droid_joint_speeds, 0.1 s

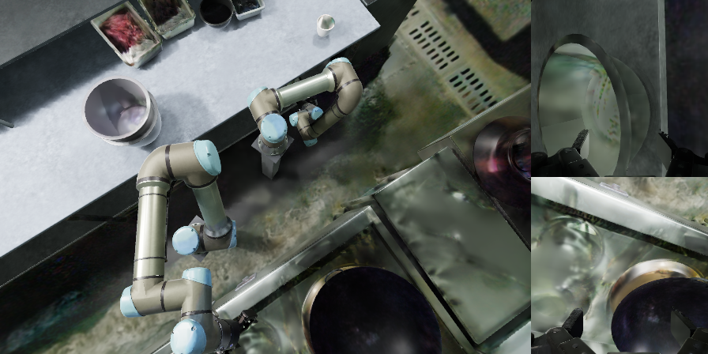R joints 45 -126 111 -96 -70 -40, 379 -365 412, 48 2 -88, 1 100 3, 88. L joints 150 3 114 -202 -47 -188, -116 740 -402, -63 28 -73, 66 -30 -69, 72. Camera 225 -61 1348, -11 14 -98, 80 60 0

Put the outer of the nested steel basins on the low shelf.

[0.00, 0.00, 0.00, 0.00, 0.00, 0.00, 0.00, -0.68, -0.27, 0.30, 0.57, -0.15, -0.90, 0.18]
